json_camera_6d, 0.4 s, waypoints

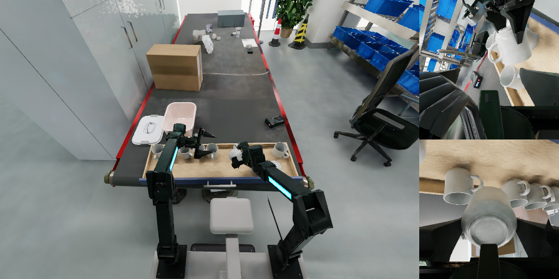R 168 98 925, -31 -11 94, -92 27 -28, 75. L 12 27 872, 95 9 29, -20 91 36, 85. Camera 959, -3 -64 -77
{"right": {"position": [0.168, 0.098, 0.925], "rotation": [0.221, 0.957, 0.189, -0.923, 0.268, -0.276], "gripper": 0.075}, "left": {"position": [0.012, 0.027, 0.872], "rotation": [0.233, 0.402, -0.886, -0.195, 0.911, 0.362], "gripper": 0.085}}

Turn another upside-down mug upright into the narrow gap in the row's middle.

{"right": {"position": [0.140, 0.055, 0.901], "rotation": [0.349, 0.538, 0.768, -0.614, 0.750, -0.247], "gripper": 0.034}, "left": {"position": [0.026, 0.027, 0.876], "rotation": [0.241, 0.400, -0.884, -0.203, 0.912, 0.357], "gripper": 0.086}}
